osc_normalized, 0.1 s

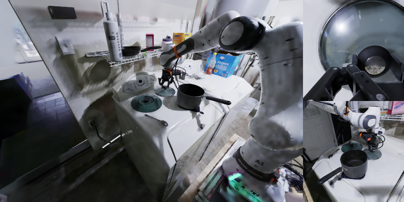R 686 -126 44, 0 0 -100, 32 95 0, 54. Camera 79 477 499, 65 -49 -58, -59 -81 1

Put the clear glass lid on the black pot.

[-0.006, 0.000, 0.099, 0.000, 0.000, 0.000, 0.68]
